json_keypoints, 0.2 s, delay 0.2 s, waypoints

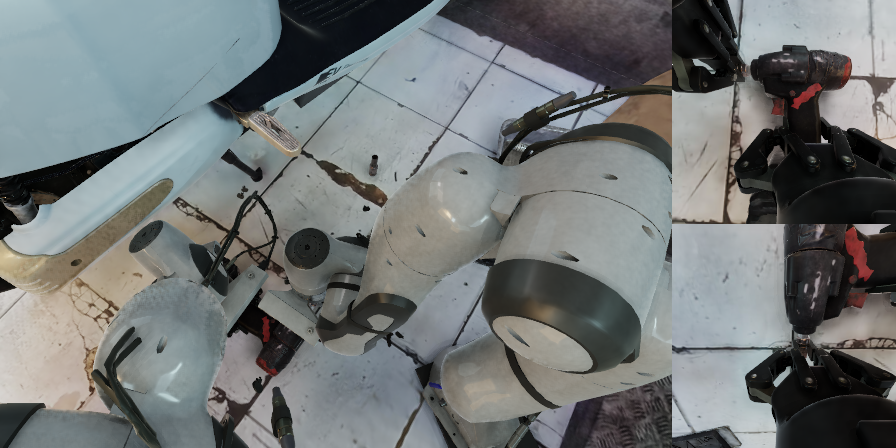R 275 -65 33, 1 0 -100, 82 58 1, 22. L 281 87 38, -33 -25 -91, -61 80 0, 56. Camera 52 -30 963, 38 -14 -92, -35 -94 0
{"right": {"points": [273.1, -65.0, 153.1, 257.3, -77.0, 32.9, 291.7, -52.6, 33.4]}, "left": {"points": [320.4, 116.7, 147.3, 257.9, 117.0, 38.0, 304.1, 56.1, 38.1]}}

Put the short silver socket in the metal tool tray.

{"right": {"points": [290.0, -91.6, 153.8, 285.6, -101.7, 33.9, 302.0, -90.3, 34.0]}, "left": {"points": [315.3, 125.6, 146.8, 263.7, 111.0, 38.0, 284.5, 81.5, 38.0]}}
